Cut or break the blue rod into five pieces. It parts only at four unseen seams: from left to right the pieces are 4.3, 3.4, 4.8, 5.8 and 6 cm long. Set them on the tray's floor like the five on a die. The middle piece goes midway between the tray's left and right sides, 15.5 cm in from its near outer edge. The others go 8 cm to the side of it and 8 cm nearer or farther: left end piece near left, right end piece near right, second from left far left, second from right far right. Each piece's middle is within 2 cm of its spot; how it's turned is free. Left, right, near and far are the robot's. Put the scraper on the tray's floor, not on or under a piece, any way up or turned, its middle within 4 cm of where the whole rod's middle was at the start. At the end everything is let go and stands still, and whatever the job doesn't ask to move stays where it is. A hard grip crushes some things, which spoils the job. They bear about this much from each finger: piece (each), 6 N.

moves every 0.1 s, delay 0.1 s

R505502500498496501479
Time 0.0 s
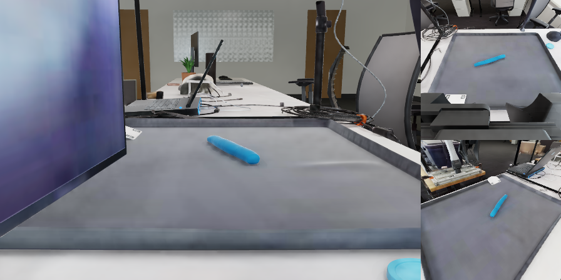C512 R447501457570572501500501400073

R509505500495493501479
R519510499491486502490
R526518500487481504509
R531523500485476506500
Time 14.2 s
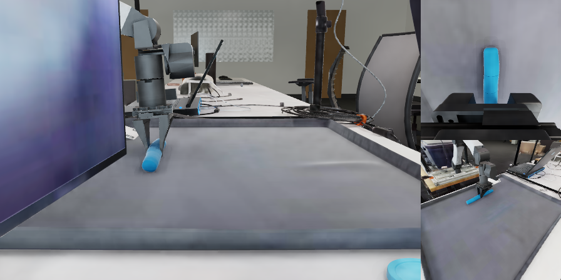C512 R476551443508599493600493503022

R508488487496505492500
R508488487496505492500
R508488487496505492500
R508489487496505492500
R508488487496505492500
R508488487496505492530
R508488487496505492530
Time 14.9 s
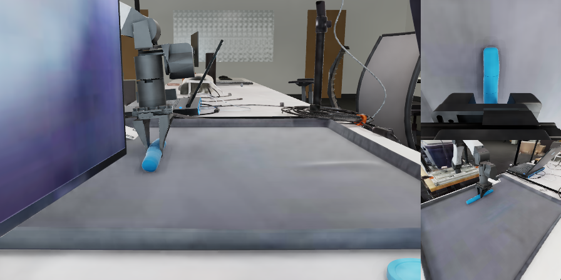C512 R477550443509599493600491503028

R504489487496505494519
R494491487496505498500
R493492487496505499500
R494492487496505499500
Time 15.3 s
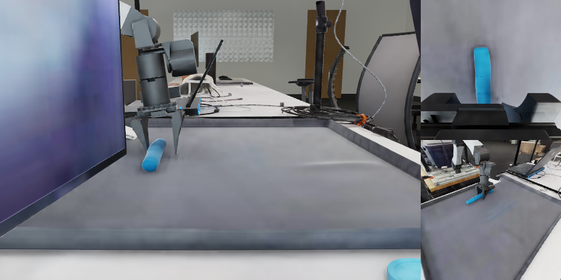C512 R480550443514599493599486503052

R493477488496504497500
R493462489496504496500
R490440491496504495500
R490419496497503493500
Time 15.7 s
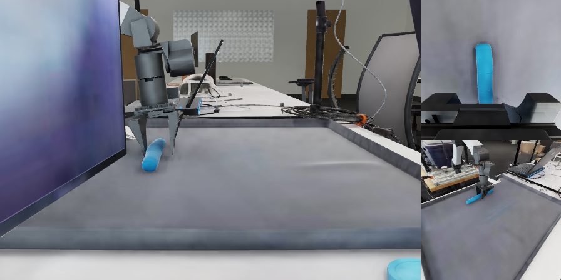C512 R477549441512599491599488501052

R496423500497502492500
R494422510499500486500
R486429519501498484500
R475447529503496483500
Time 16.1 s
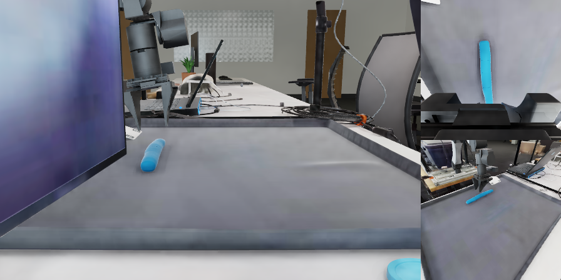C512 R475533440516598490599484499052

R474462540505494480500
R481474544507493478500
R489479546509493475500
R496477545510494472500
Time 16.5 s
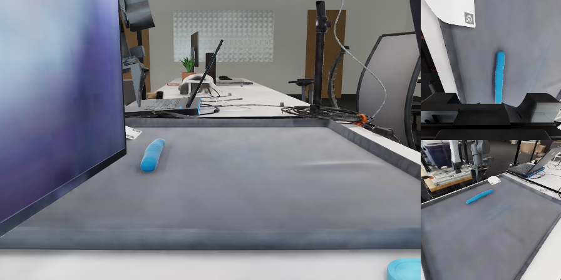C512 R461527448524597492597476503052

R497474545511494471500
R497472546511494470500
R496471547512493470500
R495473546512494471500
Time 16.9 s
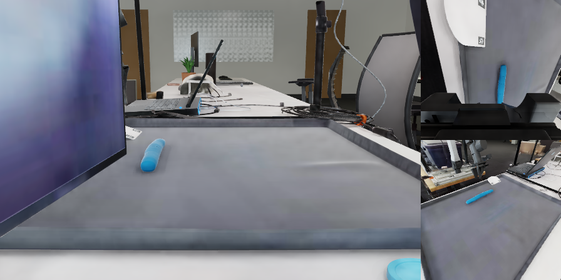C512 R454527458538592499592462506052

R493473546512494472500
R492473547513494472500
R491473545513494473500
R490474543512495474500
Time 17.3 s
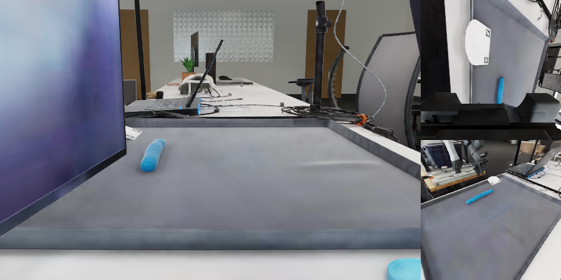C512 R446526472556582512582443509052

R489474541512497474500
R488475539512497475500
R486477538512498476500
R486478537512498477500
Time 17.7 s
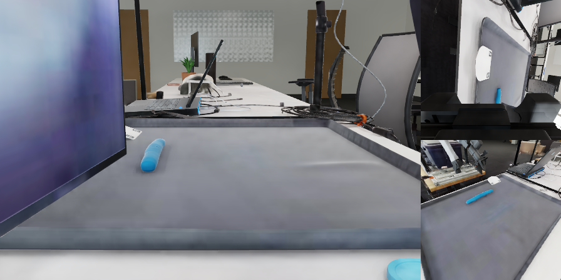C512 R439526485567571523570430511052

R486478537513499477500
R485482536513499478500
R486484535514500478500
R490483530513501481500
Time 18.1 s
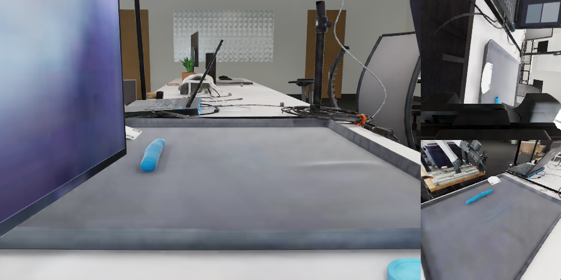C512 R431527496574559531559420513052

R499488521513503484500
R506493514512504487500
R507498510511503490500
R505496512510501492500
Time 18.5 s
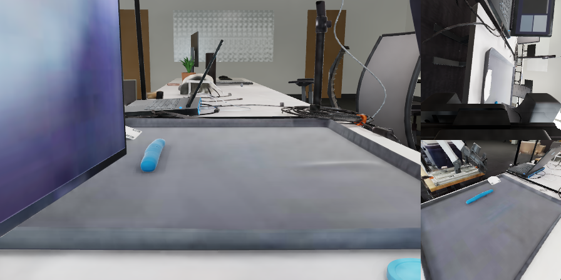C512 R429531501579551533551414510052

R505491515510500492500
R505486515510500492500
R504488513509500493500
R503490510509499494500
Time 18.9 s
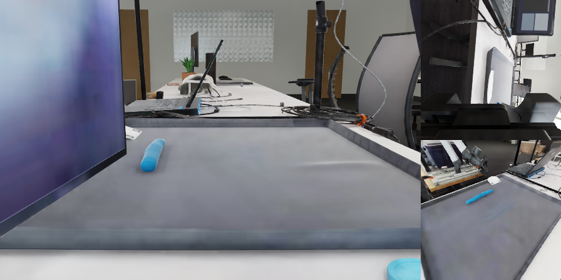C512 R430534502581548533549413508052

R502493510508499495500
R502495509507499495500
R503494510507499495500
R503490510507499495500
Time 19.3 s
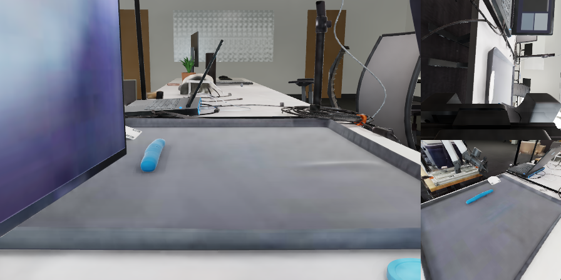C512 R430536502581547533548413507052

R503486510507499495500
R502485509507499495500
R502486508506499496500
R502487508506499496500
